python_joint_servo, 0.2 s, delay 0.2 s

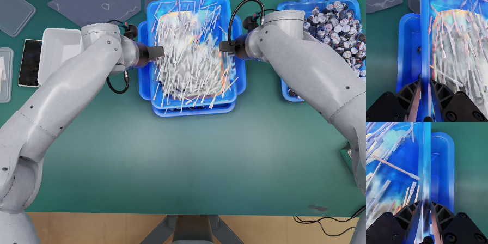R joints -7 -65 -24 -55 140 43 -20, 578 -116 89, 23 27 -94, 6 -96 -26, 12. L joints 19 -57 -2 -64 -136 42 41, 557 122 89, 25 -23 -94, 6 -96 26, 14. Camera 301 0 851, 9 4 -100, 0 -100 -4
right.servo_j([-0.115, -1.127, -0.417, -0.957, 2.436, 0.747, -0.346])
right.gripper.move(0.012)
left.servo_j([0.328, -0.998, -0.031, -1.126, -2.376, 0.728, 0.716])
left.gripper.move(0.014)

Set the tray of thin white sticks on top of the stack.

right.servo_j([-0.116, -1.130, -0.419, -0.958, 2.436, 0.749, -0.345])
right.gripper.move(0.000)
left.servo_j([0.330, -0.998, -0.031, -1.124, -2.374, 0.728, 0.713])
left.gripper.move(0.000)
